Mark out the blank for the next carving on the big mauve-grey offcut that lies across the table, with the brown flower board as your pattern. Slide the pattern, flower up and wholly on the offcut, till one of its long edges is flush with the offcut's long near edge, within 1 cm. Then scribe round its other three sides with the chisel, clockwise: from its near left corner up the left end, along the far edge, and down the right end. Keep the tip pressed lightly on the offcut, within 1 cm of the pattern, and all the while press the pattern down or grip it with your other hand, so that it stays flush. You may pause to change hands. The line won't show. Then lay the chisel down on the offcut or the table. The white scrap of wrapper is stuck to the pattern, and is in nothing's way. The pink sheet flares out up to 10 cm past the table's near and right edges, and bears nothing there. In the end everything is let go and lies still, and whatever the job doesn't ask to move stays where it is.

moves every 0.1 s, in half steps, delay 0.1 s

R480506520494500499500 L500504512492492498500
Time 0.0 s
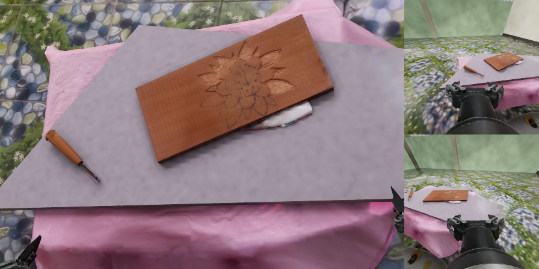C564 R529684300476558578596500529104e526647155 L362684288516558580598501479104e380647146

R461510543491500497500 L504510524485484495500
R458498542e558514536 L510496529492490496500e384446498
R457500540494498499500e637454537 L516512513486494497491e339400503
R454514542488498496500 L507518514481488496491
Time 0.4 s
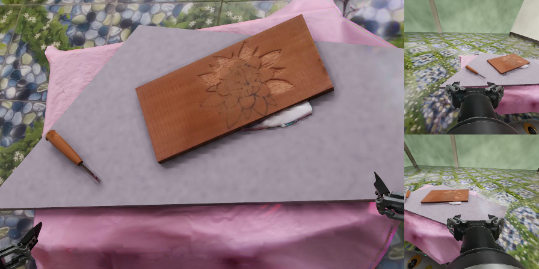C564 R523685309479562576596501527104e539647163 L361685294509564577600497491102e364640148

R440518544487494494500 L514520517478488495494
R462512523492494496500e617442579 L511512509486494497500e402444548
R465510528492496496500e588462590 L510512512487492499495e424468552
R459516539488500496500 L507516517483486497495
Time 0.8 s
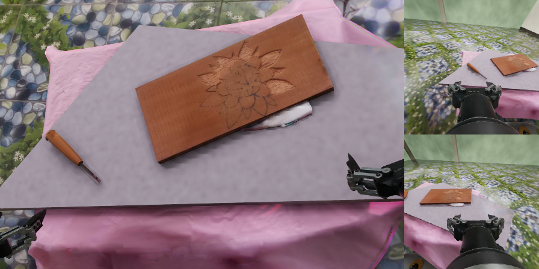C564 R514688316479568570596500529104e568635181 L362688297504572569600493501095e339628158

R449512553489496495500 L513508530482486495500
R470506534495496496500e553472602 L507500524491492497500e444482564
R473506535495498496500e535484597 L502500525492492498494e446476567
R461514543491500497500 L500510522485486495494
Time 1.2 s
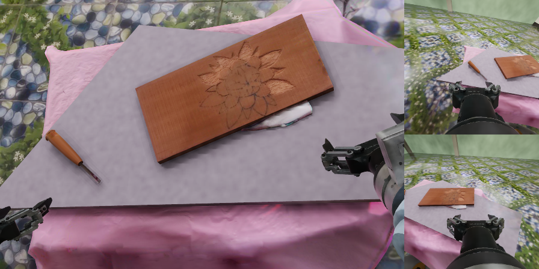C564 R506690323480573566596500530104e579632204 L364690301502579561599490511090e327626173

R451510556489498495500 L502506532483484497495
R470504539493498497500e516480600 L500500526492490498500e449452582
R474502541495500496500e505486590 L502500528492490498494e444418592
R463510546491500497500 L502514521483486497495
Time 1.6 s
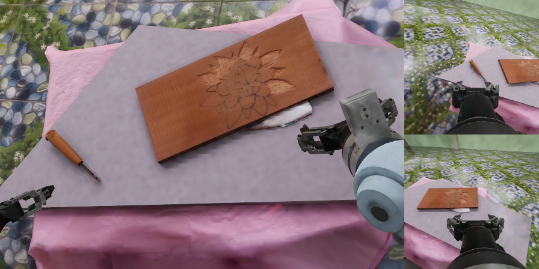C564 R499692331481577560596500530104e581632225 L365691305499585553597487521085e318619190

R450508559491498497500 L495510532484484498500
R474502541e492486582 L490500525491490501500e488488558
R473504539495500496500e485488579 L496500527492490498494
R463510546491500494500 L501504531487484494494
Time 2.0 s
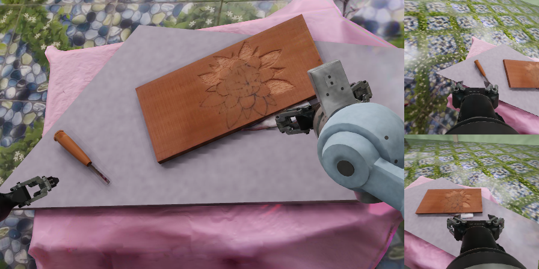C564 R492694339482581555595500530104e578632244 L364693309495590544595490531080e313615206

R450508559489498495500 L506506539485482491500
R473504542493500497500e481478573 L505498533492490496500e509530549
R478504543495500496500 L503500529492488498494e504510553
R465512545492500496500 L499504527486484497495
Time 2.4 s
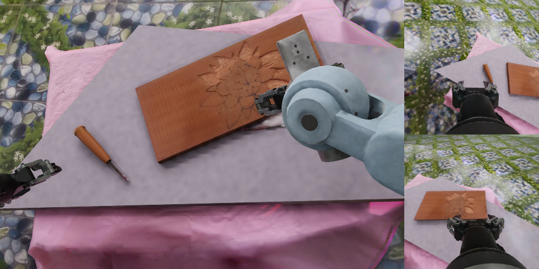C564 R484696348484585550595500531104e572630260 L365694313494594535590490542075e317629215

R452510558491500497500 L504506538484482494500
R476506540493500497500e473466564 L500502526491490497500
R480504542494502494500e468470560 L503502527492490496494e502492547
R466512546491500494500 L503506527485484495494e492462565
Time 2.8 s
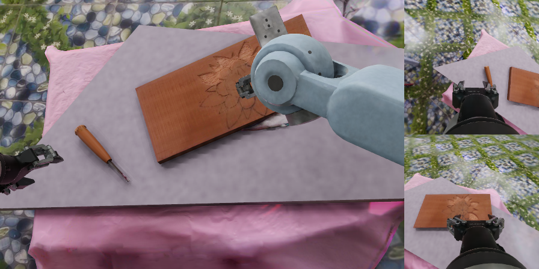C564 R477698355486588545595500531104e564626274 L367696318496597525586490550071e320633226

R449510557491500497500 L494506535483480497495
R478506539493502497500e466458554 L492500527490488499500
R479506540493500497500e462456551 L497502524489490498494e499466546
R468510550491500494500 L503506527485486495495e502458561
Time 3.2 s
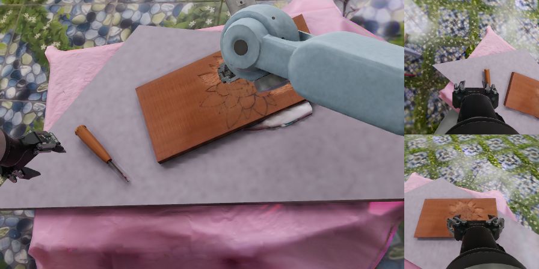C564 R469700363487591539595500531104e554620286 L368698322497599514580494559065e320627237

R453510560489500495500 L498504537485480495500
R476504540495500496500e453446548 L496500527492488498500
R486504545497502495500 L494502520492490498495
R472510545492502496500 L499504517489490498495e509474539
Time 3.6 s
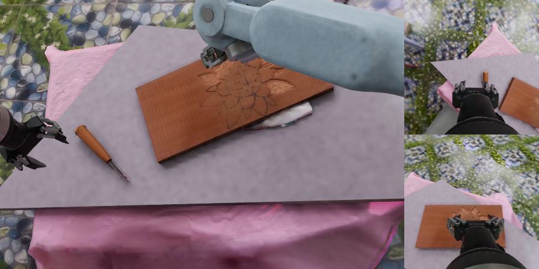C564 R462701372489594534595500532104e542611296 L368699327499600506574497567061e321622247

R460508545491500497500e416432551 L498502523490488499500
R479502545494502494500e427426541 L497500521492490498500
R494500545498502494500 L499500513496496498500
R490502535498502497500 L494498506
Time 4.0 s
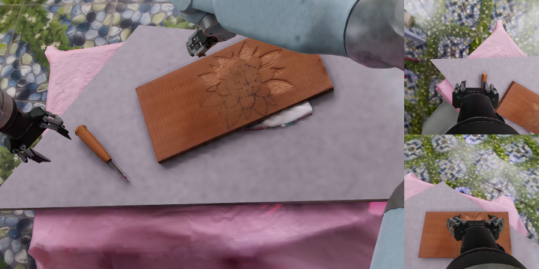C564 R454703379491595528595500532104e529601304 L368699330500600499570500572058e323619252

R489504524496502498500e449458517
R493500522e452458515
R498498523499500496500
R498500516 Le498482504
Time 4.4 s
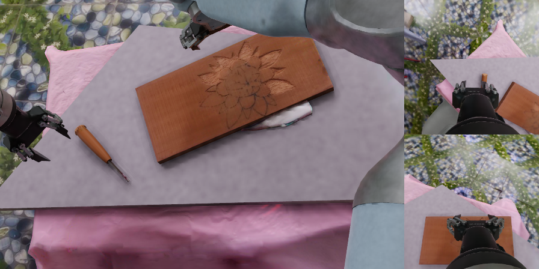C564 R451704382492596525595500532104e520595306 L368699330500600500570500571058e323618253

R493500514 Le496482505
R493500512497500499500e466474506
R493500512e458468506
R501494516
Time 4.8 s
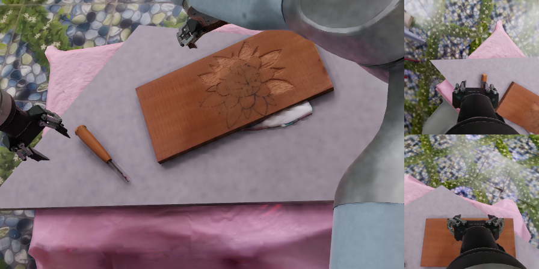C564 R449705384492597523595500532104e515592307 L368699330500600500570500571058e322617253

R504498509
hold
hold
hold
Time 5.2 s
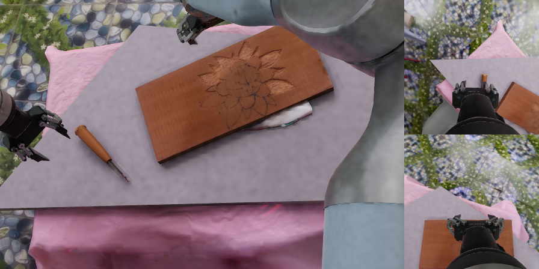C564 R450704385493597524595499532104e513591308 L368699330500600500570500571058e322617253

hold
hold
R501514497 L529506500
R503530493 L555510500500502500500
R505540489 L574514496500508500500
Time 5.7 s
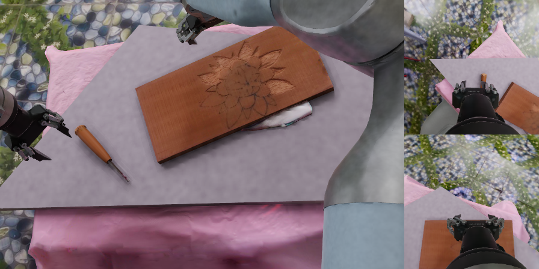C564 R450706385492597524595500532104e512592308 L372700331500600500569500572058e324617255

R505538489 L575518494500508500500
R501524494 L558516493500506500500
R503516491 L542526491
R505510485 L533540492497504499500
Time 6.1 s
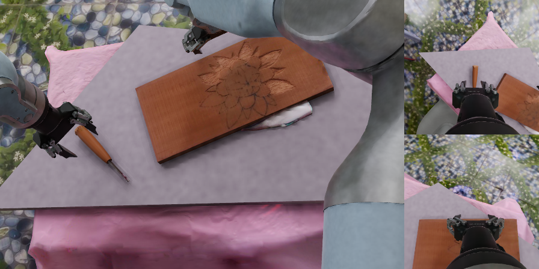C564 R450711383492597524595500531104e513594308 L383702331500600502572499570058e327620260

R511508473496504498500e509490499 L524546489497504499492
R514504467494508499500e511488498 L508544490497502499492
R516500466493510500500 L501534490497500499491
R517504460492510498500 L502528492498500501495
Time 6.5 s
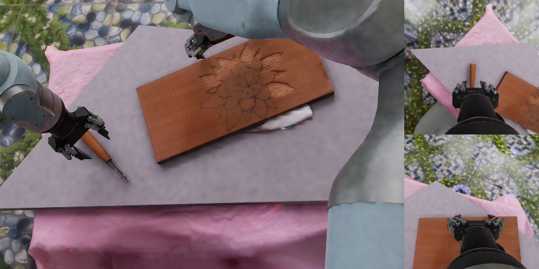C564 R453712379494597522597500526104e515593307 L386708331501600501572499569050e329622261

R514504460492510498500 L504518492498502501460
R510504457490510499500e528514496 L503512491497502499460
R511504459490510499500e532520493 L502510492497500499463
R509506456491510501500 L503508491497500499481
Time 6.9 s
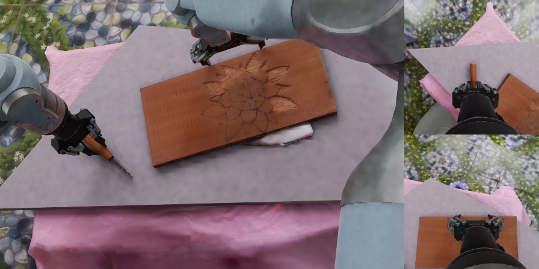C564 R456712373497598518598500518104e519593307 L386710331500600501573499569020e329623261

R509508456491510501500 L502508492497500499481
R511506455490510499500 L503508493497500499481
R513504458492510498500e531526492 L503508493
R513504458492510498500e537534490 L503508493e499492503
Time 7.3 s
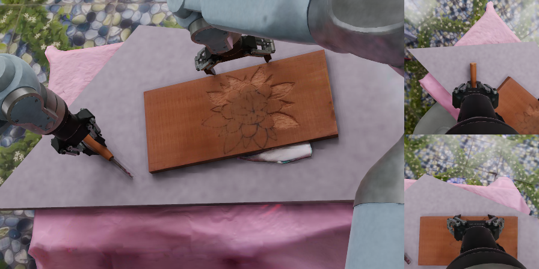C564 R459712366499599513600500510104e523594306 L386710331500600501572499569020e329623261

R509506456491510501500 L503498493e497488502
R508506454491510501500 L500486493500502500490
R510504457490510499500e528530488 L497474495500508500490
R511504459490510499500e532540486 L491462504501514502490
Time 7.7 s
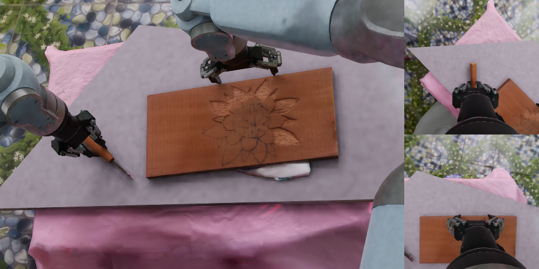C564 R462712359501600508600499501104e529598304 L386709328500600499574500567020e329621261

R507506457491510501500 L491456515503514501490
R507506457493508500500 L491460515503514501490
R503504469e521530488 L494472513503508501490
R501504473e524538486 L498482511
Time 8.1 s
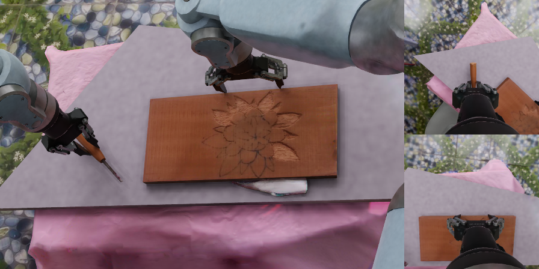C564 R464712353502600504600499495104e533603302 L384704329500600499579501561020e328619261

R500504471 L501486509
R499504469 L501486509
R501504476 L499486510e495480503
R500504478e513522491 L500490507e495480503
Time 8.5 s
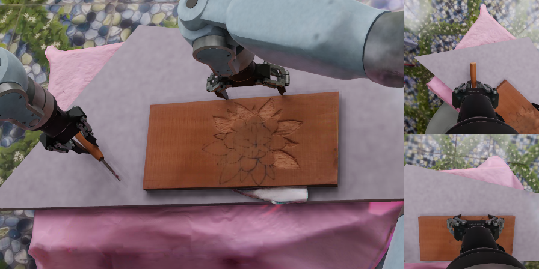C564 R464712350501600504600499495104e537607300 L385703330500600500580500561020e328618261

R501504480e514526488 L497496502
R499506477
R499504477
R500504481
